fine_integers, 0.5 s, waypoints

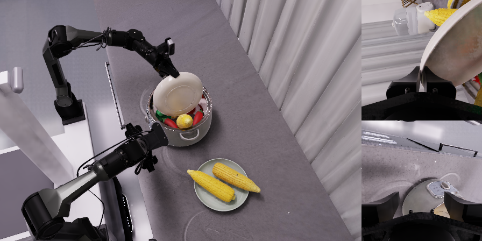R 250 -107 168, 18 49 -85, -19 87 46, 82. L 426 90 245, 47 -88 -13, 4 17 -99, 4. Camera 216 -600 1073, 17 51 -84, 95 -32 0
24959,-10692,16776,-2091,28146,7308,8214,42563,8967,24486,-3880,20650,-17651,446

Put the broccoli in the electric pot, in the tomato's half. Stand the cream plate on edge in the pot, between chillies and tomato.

24954,-10696,16763,-2062,28156,7311,8181,42439,9201,23129,-3907,20567,-18006,0
